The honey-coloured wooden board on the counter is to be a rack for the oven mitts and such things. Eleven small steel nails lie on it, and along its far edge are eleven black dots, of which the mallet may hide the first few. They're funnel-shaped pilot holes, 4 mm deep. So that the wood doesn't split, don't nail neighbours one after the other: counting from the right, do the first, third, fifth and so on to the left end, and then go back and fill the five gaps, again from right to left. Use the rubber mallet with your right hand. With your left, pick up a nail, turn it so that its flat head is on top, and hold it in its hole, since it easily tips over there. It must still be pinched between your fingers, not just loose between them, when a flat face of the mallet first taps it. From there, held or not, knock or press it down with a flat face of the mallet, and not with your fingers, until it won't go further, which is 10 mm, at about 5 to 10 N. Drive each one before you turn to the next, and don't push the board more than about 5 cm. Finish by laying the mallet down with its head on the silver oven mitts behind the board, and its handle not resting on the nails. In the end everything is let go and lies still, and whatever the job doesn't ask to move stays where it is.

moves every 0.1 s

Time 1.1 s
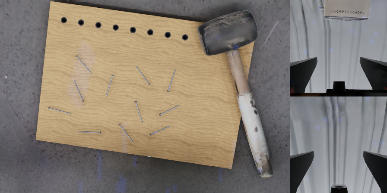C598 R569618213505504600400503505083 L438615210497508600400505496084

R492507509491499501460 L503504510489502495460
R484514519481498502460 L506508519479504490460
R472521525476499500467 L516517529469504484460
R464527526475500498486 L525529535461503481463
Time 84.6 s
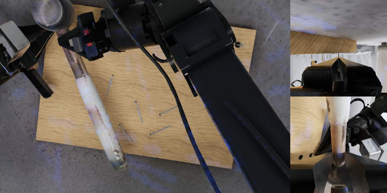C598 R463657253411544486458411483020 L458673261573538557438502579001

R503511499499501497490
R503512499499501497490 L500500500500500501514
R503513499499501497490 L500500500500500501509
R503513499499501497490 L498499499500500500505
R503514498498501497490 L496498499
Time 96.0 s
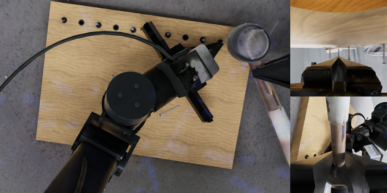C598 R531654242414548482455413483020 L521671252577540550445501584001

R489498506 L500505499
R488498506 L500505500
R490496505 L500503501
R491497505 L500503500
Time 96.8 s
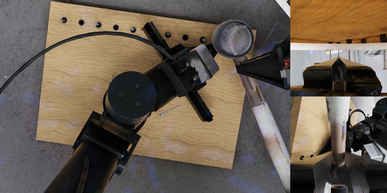C598 R526656243414549483454413483020 L521672252577540550445501584001

R498502503 L500502500
R498501502 L500502500
R498500502 L499502500
R499500502
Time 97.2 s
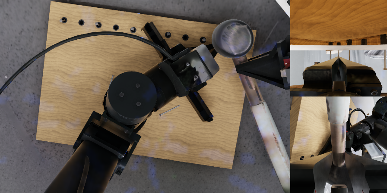C598 R526656243414548483455412483020 L521672252577540550445501584001

R499500502
R499500502
R499500502
R499500502
hold
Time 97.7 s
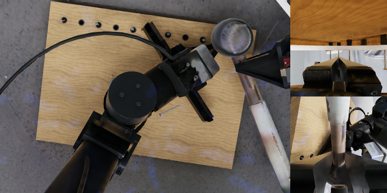C598 R526657243413547484455412483020 L521672252577540550445500584001

hold
hold
hold
R500502499
R501505498
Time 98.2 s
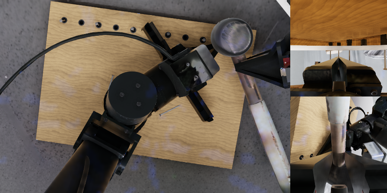C598 R526657244413546485456412483020 L521672252576540550445500584001

R502506498
R503508497
R503508497
R503508497500498497490
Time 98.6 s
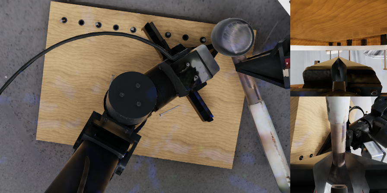C598 R526657244412544485458411484020 L521672252576540550445500584001

R503508498500498496490
R503509498500498496490
R503510498500498496490 L500501500500500500514
R503510498500499496490 L500500499500500500509
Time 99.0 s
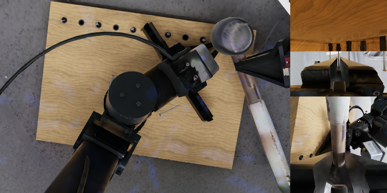C598 R525657244411544486459410483020 L521673251576542550444501583007

R504511498500499496490 L498499498501500500505
R505512497499498495490 L499493500
R504512496499498494490 L494490497
R504513494498498494490 L490487495502500498500
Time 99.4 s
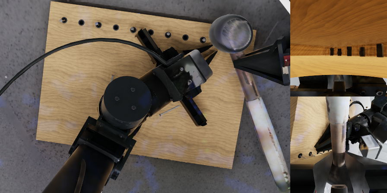C598 R525657245410542487460410482020 L518675249575544550444501583009

R505513494498498494490 L486483493503500497500
R506513494498498493490 L485481491503501497500
R505513494498498493490 L487481491503502498500
R505513494498498493490 L489483492503502498500
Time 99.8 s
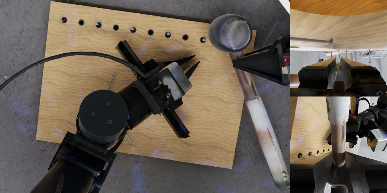C598 R525657245410542487461410481020 L511672245574544551443502582009

R506513494498498493490 L495487496503502498500
R506513494497498493490 L501490500503502497500
R506512494498498493490 L504490502503502497500
R506512494498498493490 L504490501503501498500
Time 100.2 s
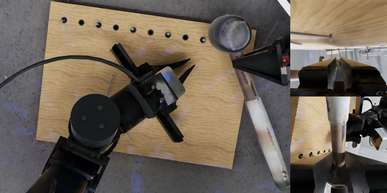C598 R525658245411543486460410481020 L509670244575543550444501583009

R505510495498498494490 L503492501
R504508496498498495490 L503492502502501498500
R504507497499499496490 L503493502
R502504499 L502496500
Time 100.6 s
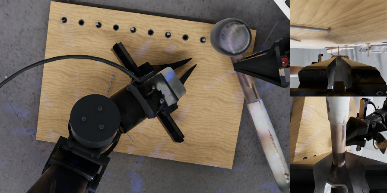C598 R526659244412545484457411482020 L510669245576541551444501583009

R502504500 L501498500
R502503500
R502503500
R502492500 L499497498490495497500
R502481500 L497495496479490494500
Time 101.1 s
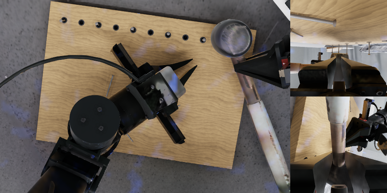C598 R526659243414548484455413482020 L510667244576542550442507581009

R501477501 L494496493465483490500
R498472503500501503490 L491499491456477488500
R490474506501503507490 L490501488452473488500
R483475508501505509490 L490503487452471489500
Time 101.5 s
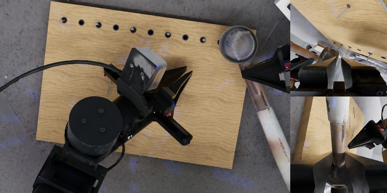C598 R528658241419555480447416486020 L508664240571554545429553547009

R482476510503505511490 L489505486453469490500
R485476511504504511490 L489505486454467491500
R488476510504503512490 L490505486455465492500
R489477509504503512490 L490505485456463493500
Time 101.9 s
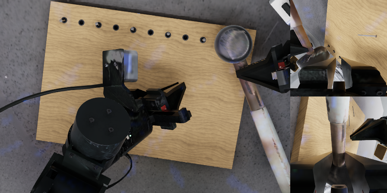C598 R527658241419555481446417487020 L506664234563569536433572481009

R489476509504503512490 L489506485458461494500
R489476510504503512490 L488507485460459496500
R489478509504503512490 L489508486462458498500
R490482507503502511490 L489508486463456499500
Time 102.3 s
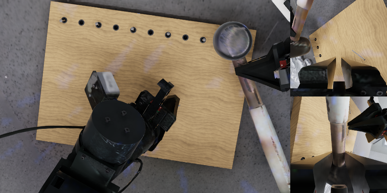C598 R525655242417552483450415485020 L504664229553580528463551422009

R493487505502502508490 L488509486464454501500
R495491503501501506490 L488510486466453502500
R497494501500501504490 L488511486469454504500
R498496501 L488514487471455505500
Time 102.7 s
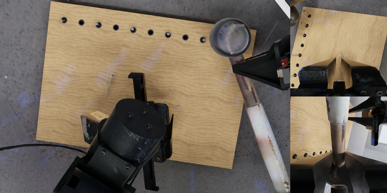C598 R524653243414548485454413484020 L503666225540590519515514402009

R499498500 L489516490478464506500
L490516492484472506500
L492511495491484505500
L493507496495493504500
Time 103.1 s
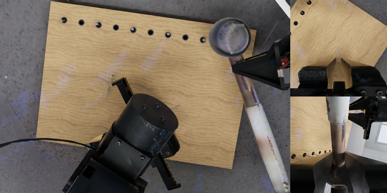C598 R524652243413547485455412485020 L502669224533593514543498410009

L494504497498498504500
L495504497498499504500
L495504498499499503500
L495505497499500503500
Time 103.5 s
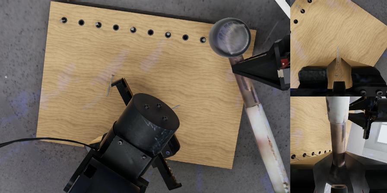C598 R524652243413547485455412485020 L501669224532594514544498410009

L496504498
L497502499
hold
hold
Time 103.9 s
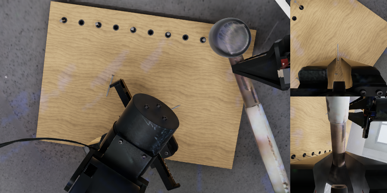C598 R524652243413547485455412485020 L500670223530594513544498410009

hold
L502501501
L505503503
L506505503
L506506502
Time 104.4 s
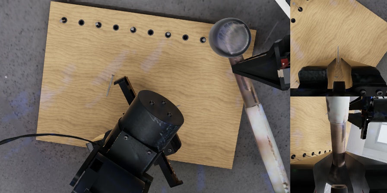C598 R524652243413547485455412485020 L502671224530595513544498410009

L505504502
L504504502
L503506502
L502505501
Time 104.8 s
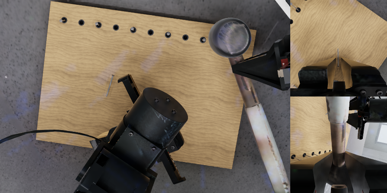C598 R524652243413547485455412485020 L503673224530595513544498410009

L501504501
L501504501
L501504500500499500491
L501502500500499500491
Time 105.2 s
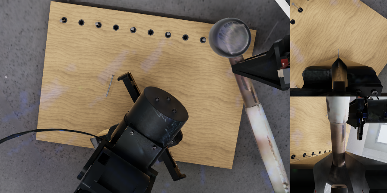C598 R524652243413547485455412485020 L503674226529595514544500410001

L501502498
L501503497
L501503497
L501503497
L501502497
L501502497
L501503497
L501503497
L501502498
L501502497
L501502497
L501498498
L501494497
L501491499504511498500
L502489502510521496500
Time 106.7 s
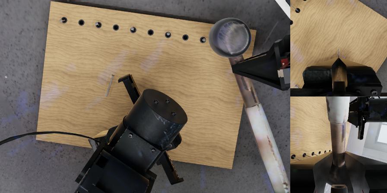C598 R524652243413547485455412485020 L502673224530594514538502407001

L503487510520534495500
L505486515527543494500
L506486520532547495500
L507487522535547497500
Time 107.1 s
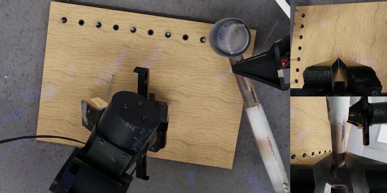C598 R524652243413547485455412485020 L502671228544587522489530405001

L508487523538545499500
L508487524540544500500
L507489524541542502500
L506491524543540504500
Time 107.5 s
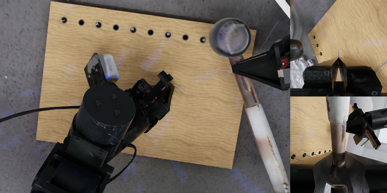C598 R524652243413547485455412485020 L503669235557575532446564445001

L507491524545538506500
L507490524547537507500
L507489524548535508500
L506490523549533509500
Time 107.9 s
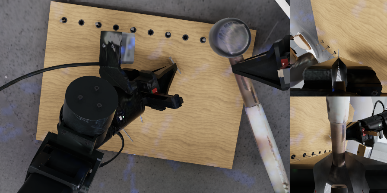C598 R524652243413547485455412485020 L504669243566562542428569512001

L507491522550531511500
L507491521551530512500
L508491519551527512500
L507492517550524512500
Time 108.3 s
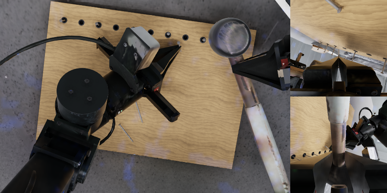C598 R524652243413547485455412485020 L505670250573548549434532568001

L507493513540518510500
L506494510531513507500
L505494505518508503500
L503494502509505501500
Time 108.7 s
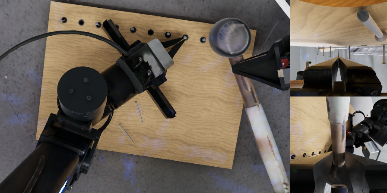C598 R524652243413547485455412485020 L507670253576539552443503582001

L502493501504503499500
L501495500503502499500
L501495500
L501495500
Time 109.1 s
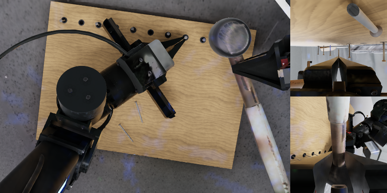C598 R524652243413547485455412485020 L507669254577539551444501583001

L501496500
L501497500
hold
hold
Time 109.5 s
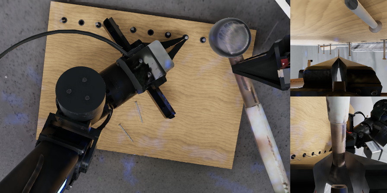C598 R524652243413547485455412485020 L507669254577537551444501583001

hold
R495500501 L500502501
R490500502 L500505501500500501500
R483501504500499500490 L500508500
R479500504 L500509499
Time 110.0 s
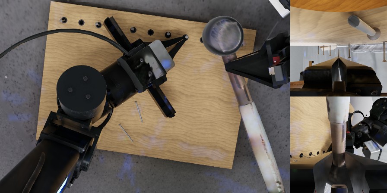C598 R520652244413548484454412485020 L507670254577538551445500583001

R485500504 L500507500
R488503504499500501490 L500505501
R489504505 L500505500
R488506504 L500505500
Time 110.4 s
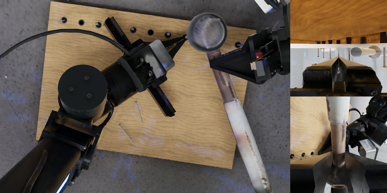C598 R516652245413547484455412486020 L507671254577538551445500583001

R490505502 L500504500
R492505502 L500504500
R493507502 L500504500
R494509503 L500505500
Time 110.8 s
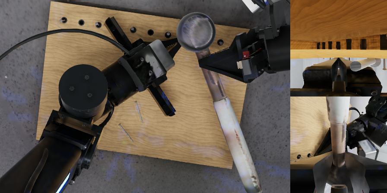C598 R512654245413547483455412486020 L507672254577538551445500583001

R496507502 L500504500
R498506501 L500503499
R498507500 L499502500
R499507501 L499502500
